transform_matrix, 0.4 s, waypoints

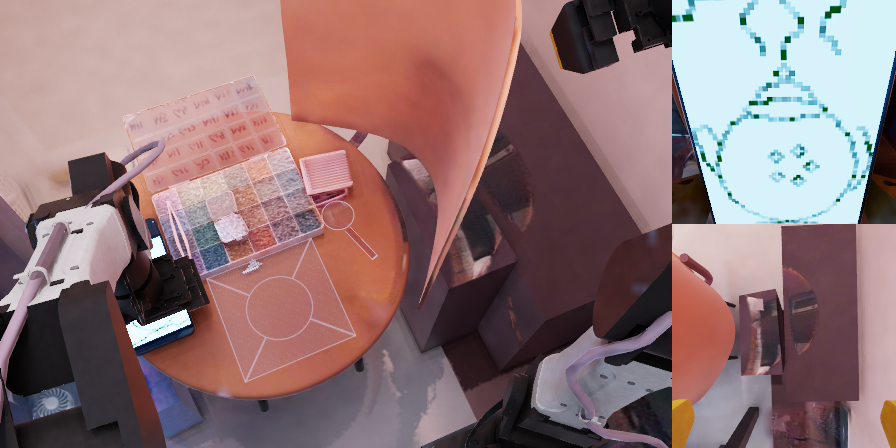R 274 -353 301, 45 1 -89, -3 -100 -3, 94. L 295 152 16, 0 1 -100, 1 -100 -1, 75. Camera -24 55 785, 41 -17 -90, -39 -92 0
right matrix: 0.892 -0.030 0.452 0.274 -0.039 -0.999 0.010 -0.353 0.451 -0.027 -0.892 0.301; gripper: 0.094
left matrix: 1.000 0.013 0.001 0.295 0.013 -1.000 0.007 0.152 0.001 -0.006 -1.000 0.016; gripper: 0.075

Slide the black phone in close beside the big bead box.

right matrix: 0.891 -0.030 0.453 0.275 -0.039 -0.999 0.010 -0.353 0.452 -0.026 -0.892 0.301
left matrix: 1.000 0.015 0.013 0.305 0.015 -1.000 0.005 0.140 0.013 -0.005 -1.000 0.020; gripper: 0.058
